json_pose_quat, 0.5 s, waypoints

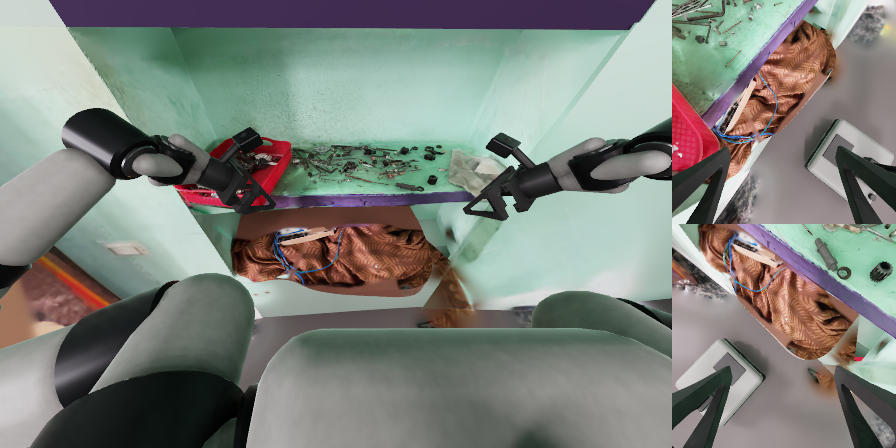R 431 -261 129, 45 40 -80, 67 -74 0, 89. L 450 230 129, 40 -53 -75, -79 -61 0, 89. Base. Camera 66 64 432, 69 -1 -72, 0 -100 1
{"right": {"position": [0.431, -0.261, 0.129], "rotation": [0.114, -0.886, -0.340, -0.296], "gripper": 0.089}, "left": {"position": [0.450, 0.230, 0.129], "rotation": [0.157, 0.840, -0.412, 0.318], "gripper": 0.089}, "base": [0.000, 0.000, 0.000]}

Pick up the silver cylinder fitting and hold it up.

{"base": [0.024, 0.003, 0.000]}
